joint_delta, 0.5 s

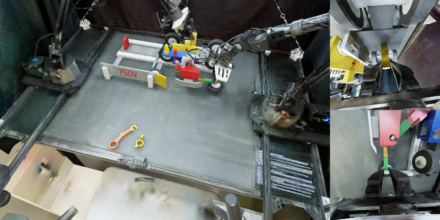R joints -17 -15 50 -4 38 -15, 87 -203 70, 12 25 -96, 99 2 13, 11. L joints 35 32 -19 -25 49 -134, 281 -74 137, -1 -57 -82, 100 -1 0, 22. Camera -563 -161 708, 57 15 -81, 25 -97 -1

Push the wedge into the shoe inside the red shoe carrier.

R516527476493503525489 L499494505498494498494
